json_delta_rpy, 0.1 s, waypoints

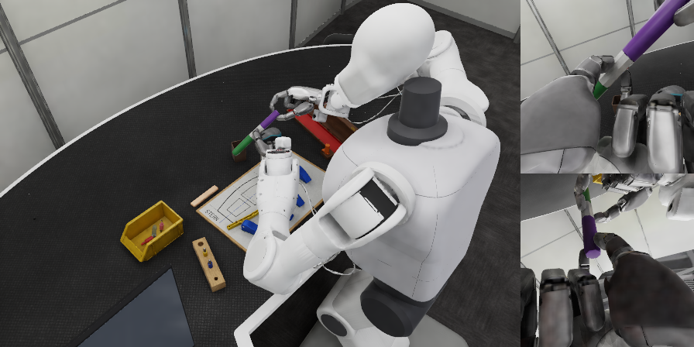R 498 -96 251, 28 81 -52, -94 12 -32, 19, tips -50 -83 194, -48 -110 195, -28 -79 95, -8 -80 88, 11 -87 81. L 516 -29 208, 82 -45 35, 5 -55 -83, 16, tips -46 87 188, -47 115 190, -26 85 90, -5 87 85, 13 92 75. Camera -201 729 1111, 47 -50 -73, -73 -68 0

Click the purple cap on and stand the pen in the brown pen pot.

{"right": {"position": {"x": -0.1, "y": -0.5, "z": 0.8}, "rotation": {"roll": 0.1, "pitch": 0.0, "yaw": 0.0}, "grip": 0.00, "thumb": {"thumb_x": 0.0, "thumb_y": 0.1, "thumb_z": 0.0}, "middle": {"middle_x": 0.0, "middle_y": 0.0, "middle_z": -0.1}}, "left": {"position": {"x": -0.3, "y": -0.5, "z": 0.5}, "rotation": {"roll": 0.4, "pitch": -0.1, "yaw": -0.3}, "grip": 0.44, "thumb": {"thumb_x": -0.2, "thumb_y": -0.3, "thumb_z": 0.2}, "index": {"index_x": -0.4, "index_y": 0.9, "index_z": 0.3}}}
